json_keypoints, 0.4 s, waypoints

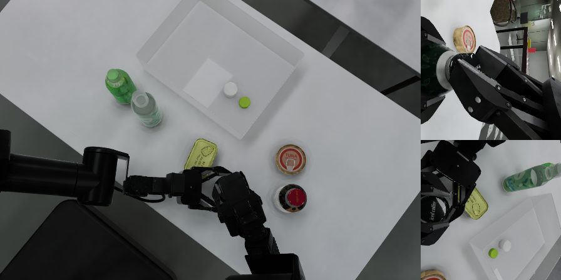R 475 -204 138, 30 56 -77, 88 -47 0, 37. L 476 -210 69, 55 -80 -26, -82 -57 0, 65. Camera 409 -205 1027, 14 11 -98, 61 -80 0
{"right": {"points": [438.4, -271.6, 229.9, 449.8, -190.5, 137.6, 500.3, -217.7, 137.7]}, "left": {"points": [410.7, -114.9, 100.2, 441.3, -234.5, 68.8, 511.5, -186.3, 69.1]}}

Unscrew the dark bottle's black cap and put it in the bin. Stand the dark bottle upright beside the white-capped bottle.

{"right": {"points": [462.0, -278.1, 230.0, 466.1, -201.0, 137.6, 485.8, -204.6, 137.7]}, "left": {"points": [410.8, -114.4, 99.3, 458.3, -222.7, 69.0, 494.8, -197.5, 69.0]}}
